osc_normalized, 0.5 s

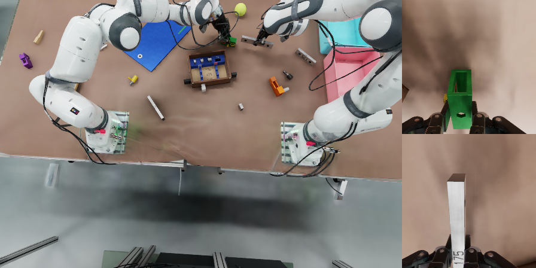R 504 -257 70, 5 27 -96, -98 21 1, 15. L 537 -109 42, -11 -50 -86, 98 -20 -1, 28. Camera -246 9 1035, 22 1 -98, 6 -100 0

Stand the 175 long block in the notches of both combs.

[0.002, 0.008, -0.005, 0.003, 0.002, 0.000, 1.00, 0.004, 0.006, 0.005, 0.011, -0.014, -0.001, -0.20]
